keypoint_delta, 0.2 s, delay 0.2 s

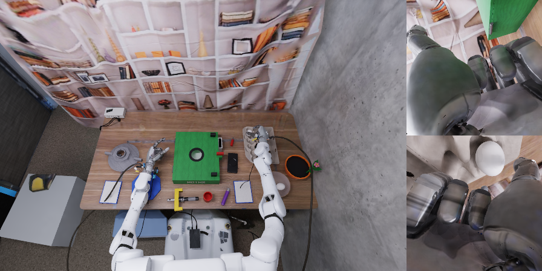R 349 1222 733, -42 80 43, -80 -9 -60, 57, tips -56 -130 233, -52 -197 233, -19 -138 132, 1 -142 128, 18 -151 119. L -214 1158 585, 92 -2 38, -33 46 82, 94, tips -91 113 220, -95 225 217, -42 139 132, -21 145 131, -2 149 119. Camera 1304, 1 87 49, 100 -1 0

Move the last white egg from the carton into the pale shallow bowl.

R499528498505502502498500497t500499500i500500500
